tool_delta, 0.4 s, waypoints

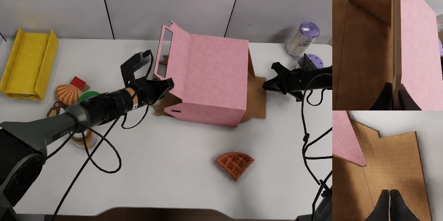R 331 816 450, -60 75 28, 67 66 -32, 0. L 12 703 387, 68 49 54, 63 -77 -9, 2. Camera 863, 1 91 40, 100 -1 0

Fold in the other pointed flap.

R510518494497504502500 L513490495499503496498
